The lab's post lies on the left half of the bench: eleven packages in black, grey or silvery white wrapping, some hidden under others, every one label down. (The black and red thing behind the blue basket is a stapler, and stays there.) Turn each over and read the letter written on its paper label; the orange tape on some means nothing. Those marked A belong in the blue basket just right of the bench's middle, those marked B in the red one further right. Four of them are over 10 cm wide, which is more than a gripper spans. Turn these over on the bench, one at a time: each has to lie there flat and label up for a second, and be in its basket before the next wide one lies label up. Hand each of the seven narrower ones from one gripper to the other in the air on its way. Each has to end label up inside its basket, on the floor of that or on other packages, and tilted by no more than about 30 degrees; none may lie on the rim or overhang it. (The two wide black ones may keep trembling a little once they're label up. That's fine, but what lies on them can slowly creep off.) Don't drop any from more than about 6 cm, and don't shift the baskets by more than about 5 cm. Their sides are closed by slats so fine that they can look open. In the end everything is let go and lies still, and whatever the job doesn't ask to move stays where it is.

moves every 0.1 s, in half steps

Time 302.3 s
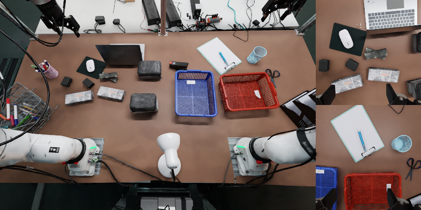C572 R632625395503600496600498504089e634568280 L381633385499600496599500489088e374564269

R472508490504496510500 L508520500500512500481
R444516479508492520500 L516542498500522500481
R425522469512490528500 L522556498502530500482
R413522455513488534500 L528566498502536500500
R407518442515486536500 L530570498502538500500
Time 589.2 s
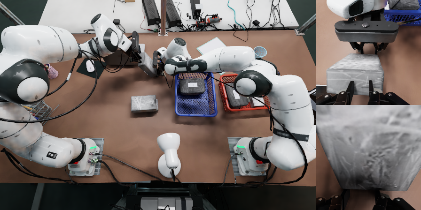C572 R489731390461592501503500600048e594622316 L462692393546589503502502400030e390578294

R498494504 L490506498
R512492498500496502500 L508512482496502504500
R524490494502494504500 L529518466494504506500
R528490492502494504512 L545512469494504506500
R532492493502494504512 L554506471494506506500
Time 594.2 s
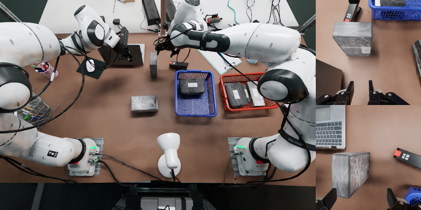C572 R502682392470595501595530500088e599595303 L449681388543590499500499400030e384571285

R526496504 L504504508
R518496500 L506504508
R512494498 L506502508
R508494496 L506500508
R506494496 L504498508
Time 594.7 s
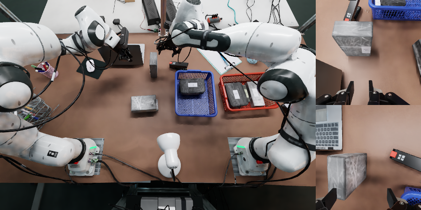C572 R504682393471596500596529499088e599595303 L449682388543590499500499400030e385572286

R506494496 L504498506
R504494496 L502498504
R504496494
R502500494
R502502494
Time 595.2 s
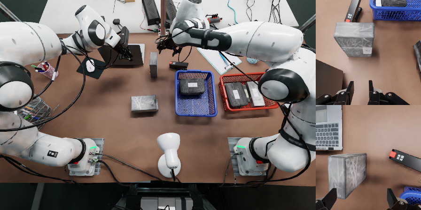C572 R504681393471596500596529499088e600594303 L449682389544590499500500400030e385572286

R502504494
R500504496
R500502496
R498500500
hold
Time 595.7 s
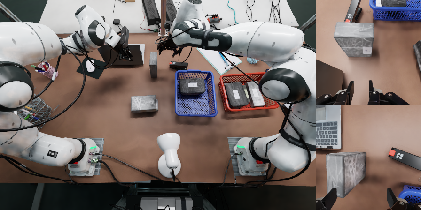C572 R505682392471596500596529499088e600594303 L449682389544590499500500400030e385572286

hold
hold
hold
hold
hold
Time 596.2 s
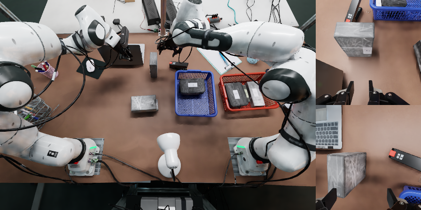C572 R505681393471596500596529500088e600594303 L449682389544590499500500400030e385572287

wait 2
R474500502 L490510490
R448500505500504500500 L478520482
R426502509 L470528474
R408504514500508500500 L462534469
R398512516498510498500 L461532465
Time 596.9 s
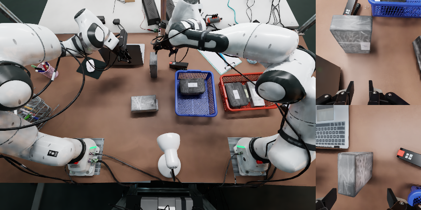C572 R497680392470595501595530500088e597597303 L446686387543590498500498400030e384572287

R396516520498512498500 L461530461
R420522521498510498500 L461526459
R446524521500508498500 L461522457
R468536519500506496500 L459520455
R478542516500506496500 L459518455
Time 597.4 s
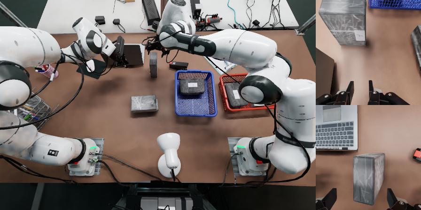C572 R486682393469595501595531498088e590607306 L440692384544590498499498400030e383572286

R476556512500506496500 L457518453
R468568507500506496500 L457518453
R464574507500506496500 L457518455
R462574511502506496500 L457518455
R464562513504506498500 L459518455
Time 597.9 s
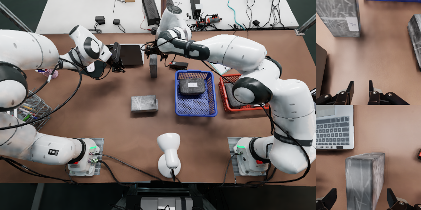C572 R484693393470595499595530498088e588614308 L433699378544590498499498400030e381571285

R468548513504506498500 L459518455
R474530512504506498500 L457518455
R480516510504506498500 L457518455
R482508510504506496460 L457518455
R484508508504506496460 L457518455
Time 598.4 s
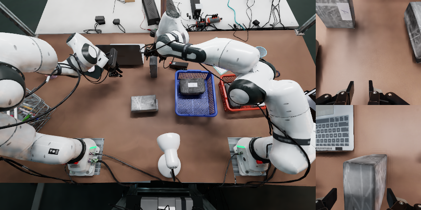C572 R482697394469595500595531498079e586618308 L427705373544590498499498400030e380570284

R486492508504506496460 L457516457
R486476504502506496460 L457516457
R470478480502504508460 L459514459
R455480457502502518460 L461512461
R447484439502502526460 L465508463
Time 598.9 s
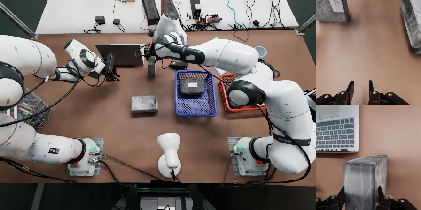C572 R478696393466594503594534498057e586617307 L421710368544590498499498400030e379570284

R445486415498500530490 L467506465
R446492399495498534490 L467506465
R454496399493498534490 L469506467
R460502399493496534490 L467506465
R462508399493496534490 L465508465
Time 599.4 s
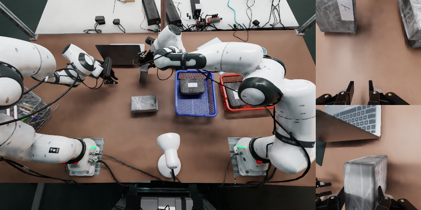C572 R466695380447585504585553499057e588608305 L417714365544590498499498400030e378570284

R464512403493496534490 L467508467
R466516407494496530490 L472502474
R469518415494496526490 L480496478
R473518424494498522490 L486492484
R477518434494498518490 L488490486
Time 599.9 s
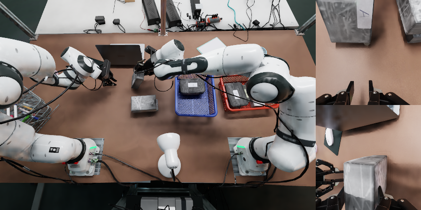C572 R458696367433574504574567500057e591605306 L414716363544590498499498400030e378570284

R481520446494498516490 L488488486
R483520458494498514490 L488488486
R488524472494498510490 L490488486
R494530482494498508490 L494490488
R496532486494500506490 L498492492
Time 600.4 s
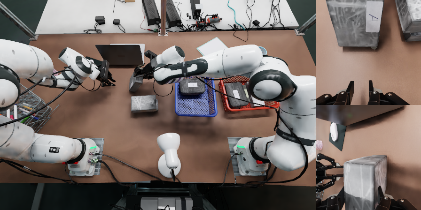C572 R456697363430571503571571501057e593606307 L413715361544590499500499400030e378569282

R496536486494500506490 L502498496
R494540486494500504490 L504502500
R494540486494500504490 L504504502
R494540484494500504490 L504504504
R492540484494498504490 L502504504
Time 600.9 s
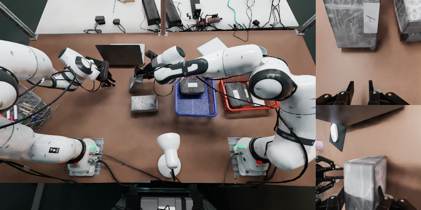C572 R457697363429570503570571500057e593606307 L413714360544590500499500400030e378568281

R492540484494498502490 L500504504
R492538482494498502490 L500504504
R492538482494498502490 L500504504
R492538482494498502490 L502504504
R492538482494498502490 L502504504
R492538482494498502490 L502504504
R492538482494498502490 L502504504
R492538482494498502490 L502504504
R492538482494498502490 L502504504
R492538482494498502490 L502502506
R492538482494498502490 L502500506
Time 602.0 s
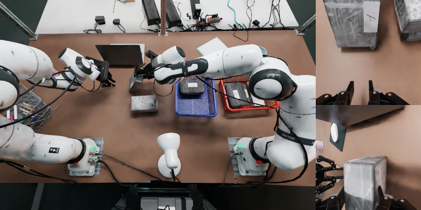C572 R457697363429570503570571501057e593606307 L413714360543590499500499400030e378569281

R492538482494498502490 L502500506
R492538482494498502490
R492538482494498502490
R492538482494500502490
R500500500500500500490
L500500500
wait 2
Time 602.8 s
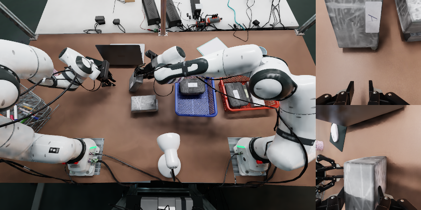C572 R457697363429570503570571501057e593606307 L413715361544590499500500400030e378569282

R496500500496500500532
R492500500492498502532
R492500500494498502532
R492498502494500502525
R508506504496500502512
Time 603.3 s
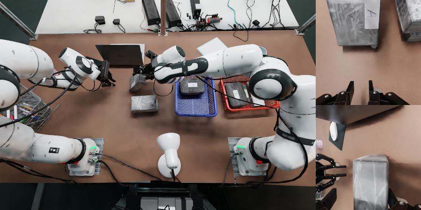C572 R457698363429570502570571500089e593606308 L413715361544590499500500400030e378569282

R522512504
R534522505
R544528505
R546530503
R544532501
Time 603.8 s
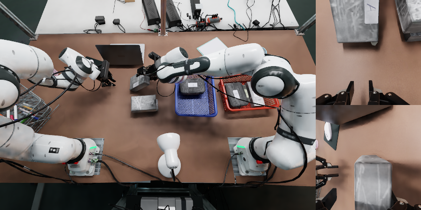C572 R463703363430571501571570500089e596606309 L413715361544590499500500400030e378569282

R550540499498502502500
R556550497498502498500
R554556497498502494500
R550558497498502494500
R540556501498502492500
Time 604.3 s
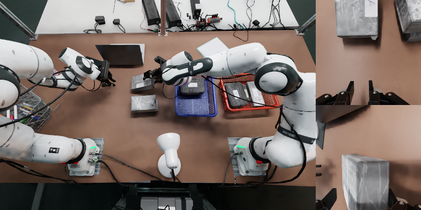C572 R473713362433575500575567500089e600606312 L413715361544590499500500400030e378569282

R534554503498502492500
R526548504498502492500
R516542504500502492500
R524522502
R534502501
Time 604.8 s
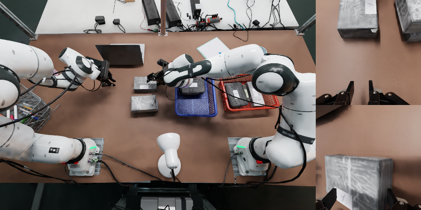C572 R478721363437578500578563499089e599607312 L413715361544590499500500400030e378569282

R546476501
R558454501
R558424497
R554404493
R542422487524468500500
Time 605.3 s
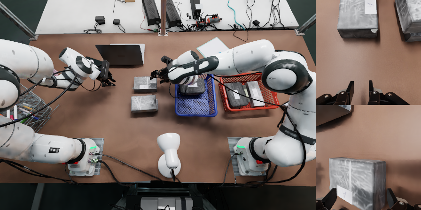C572 R485714365437578502578563501089e605602311 L413715361544590499500500400030e378569282

R530448482548434499500
R522474480568410497460 L516506502
R516492486576400497460 L530514504
R512498490580396497460 L544520509
R508498494582394499460 L550526511
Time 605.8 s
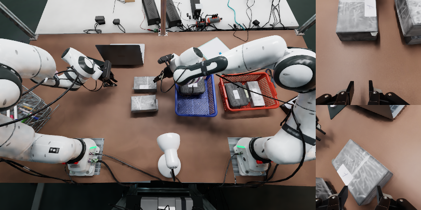C572 R488709363439579502558544569051e611598311 L417716361544590499499499400030e379570283

R502498496582394501475 L554530513
R498500498582394503482 L554530513
R516504500556418489500 L554528513
R530508500534446479500 L552526513502500498500
R530504500518470478500 L540518513
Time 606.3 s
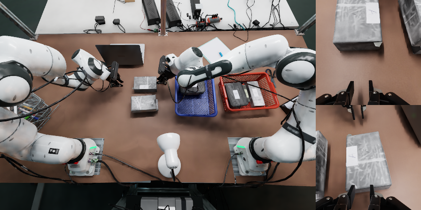C572 R491711362443582500511508599030e614599313 L426721363544590498498499400030e382573289

R528506506512482476500 L524512510
R524508508510488478500 L510506508
R520510506508492478500 L504502504
R518510508506494482500
R516510508506496484500
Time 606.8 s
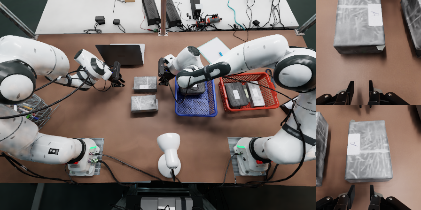C572 R494714362451587499504503600030e611597311 L428722364544590498499499400030e382574291

R516510510504496484500
R518510510504496484500
R516508510504498484500
R512502510504500488500 L496500498
R508496508504502490500 L494500498
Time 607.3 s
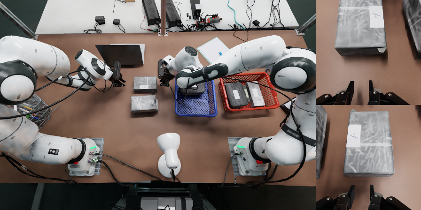C572 R496718362457590499500501600030e608598310 L429722364544590499499499400030e383574291

R506492508502502492500 L494500498
R506490508502504494500 L496500498
R508490510502504494500 L498500496
R508490508502504494500 L500500496
R506492506500504494500 L500500496
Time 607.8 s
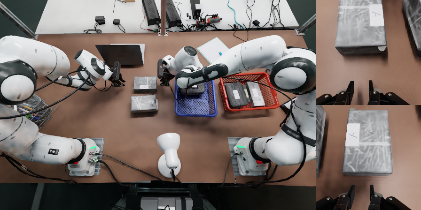C572 R497717362458591500500500600030e608597310 L428722364544590499499500400030e383574291

R504494504 L500500496
L498500496
hold
hold
R500504500
hold
R498502498
R498502498
R498502498
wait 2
R500526508500496502500 L504500500
R502548518500494502500 L506502500
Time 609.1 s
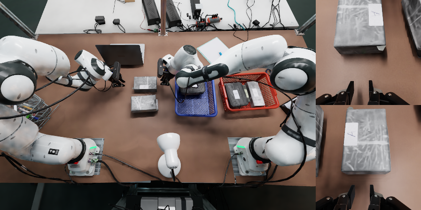C572 R498717363460592500501500600030e608597309 L428722364544590499499500400030e383574291

R496558516500494502500 L510506502500498500500
R486558516500494504500 L512508502
R470544514502494506500 L514512502
R456528513502496506500 L516514504
R446514511504496506500 L516518506502496502500
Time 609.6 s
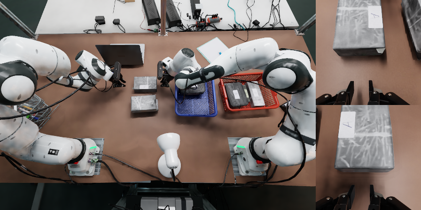C572 R497724364461592499500501600030e606602312 L430722363544590499499499400030e383574291

R440504511504496506500 L516520508
R438500511502496504500 L516522508
R442502511 L516522508
R456504511 L514520508
R460506511 L522516510
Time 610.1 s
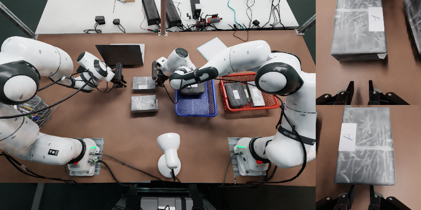C572 R489723364461592499498500600030e601605311 L431724363544590500500500400030e384575291

R462508509 L528514512
R464506509 L532512515
R466506509 L530510514
R470504508 L530510516
R474504508 L532510519
